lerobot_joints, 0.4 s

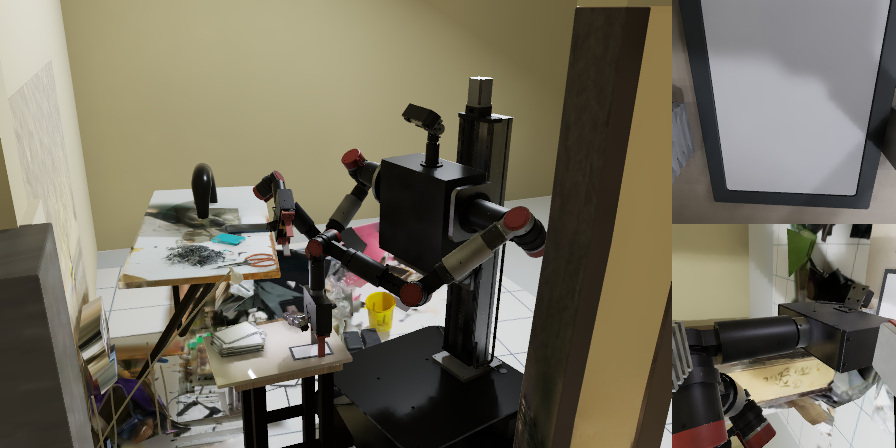R joints 143 -103 -66 -100 44 121 39, 474 -115 269, 33 85 -41, -6 -41 -91, 70. L joints -134 -116 145 -64 -21 109 -47, 476 48 14, 3 5 -100, -28 -96 -5, 70. Torso joints 308. Base. Head -11 53. Camera 1208 1290 904, -51 -79 -34, -84 54 0
{"right_j1.pos": 142.7, "right_j2.pos": -103.4, "right_j3.pos": -65.7, "right_j4.pos": -99.9, "right_j5.pos": 43.9, "right_j6.pos": 121.3, "right_j7.pos": 39.2, "right_grip.pos": 100, "left_j1.pos": -133.7, "left_j2.pos": -116.2, "left_j3.pos": 145.2, "left_j4.pos": -63.7, "left_j5.pos": -20.8, "left_j6.pos": 109.2, "left_j7.pos": -46.9, "left_grip.pos": 100, "t1.pos": 308.1, "forward.pos": 0.0, "left.pos": 0.0, "turn_left.pos": 0.0, "pan.pos": -11.5, "tilt.pos": 52.6}

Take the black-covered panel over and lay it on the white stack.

{"right_j1.pos": 142.7, "right_j2.pos": -103.4, "right_j3.pos": -65.7, "right_j4.pos": -99.9, "right_j5.pos": 43.9, "right_j6.pos": 121.3, "right_j7.pos": 39.2, "right_grip.pos": 100, "left_j1.pos": -132.8, "left_j2.pos": -114.3, "left_j3.pos": 143.5, "left_j4.pos": -66.4, "left_j5.pos": -22.0, "left_j6.pos": 108.6, "left_j7.pos": -45.8, "left_grip.pos": 100, "t1.pos": 308.1, "forward.pos": 0.0, "left.pos": 0.0, "turn_left.pos": 0.0, "pan.pos": -11.4, "tilt.pos": 52.5}
